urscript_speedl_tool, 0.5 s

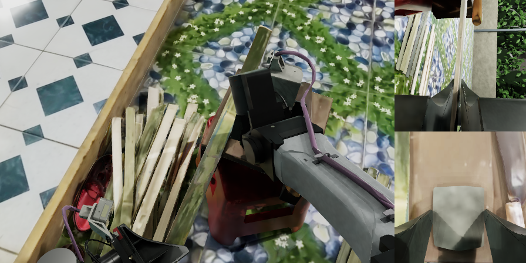R 135 588 361, 27 67 69, 93 -1 -36, 65. L -32 604 132, 79 12 60, 18 -98 -4, 6. Camera 602, 0 85 52, 100 0 0

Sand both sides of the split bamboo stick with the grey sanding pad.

speedl(in_tool([0.055, -0.006, -0.051, 0.00, 0.01, 0.00]), a=5) # right
rq_move(105) # right
speedl(in_tool([0.015, 0.054, -0.008, -0.04, -0.02, -0.32]), a=5) # left
rq_move(255) # left
